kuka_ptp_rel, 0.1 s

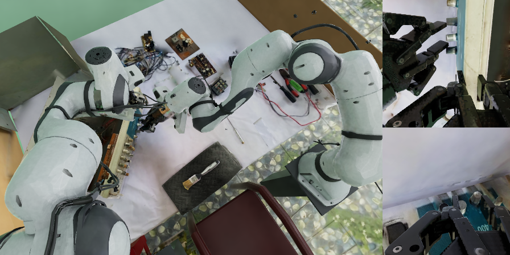R joints -5 64 44 -101 -60 180 22, 540 146 52, 19 67 -72, -76 56 33, 33. L joints -4 27 -20 -104 12 129 12, 600 146 140, 0 1 -100, 68 73 0, 19. Camera 177 127 972, 26 -16 -95, -53 -85 0

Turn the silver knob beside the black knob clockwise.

R: PTP_REL {A1 -0.34, A2 0.11, A3 0.22, A4 0.01, A5 0.02, A6 -0.13, A7 -0.23}
R: GRIP(33.6)
L: GRIP(0.4)
